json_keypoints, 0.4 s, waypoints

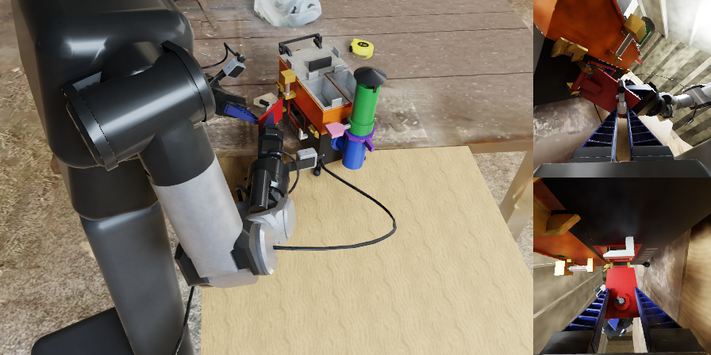R 339 112 87, 57 82 0, 0 0 -100, 48. L 312 137 88, 44 -90 1, -69 -34 63, 18. Camera -108 -718 895, 32 61 -73, 89 -46 0
{"right": {"points": [270.4, 13.7, 86.8, 339.0, 112.1, 120.9, 339.1, 112.2, 53.3]}, "left": {"points": [258.7, 244.3, 87.3, 298.9, 130.3, 100.0, 325.1, 143.2, 76.0]}}

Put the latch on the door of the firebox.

{"right": {"points": [270.6, 13.5, 86.6, 339.1, 111.9, 120.1, 339.2, 112.0, 53.9]}, "left": {"points": [259.0, 243.9, 88.3, 294.8, 127.9, 105.2, 329.8, 145.0, 73.2]}}
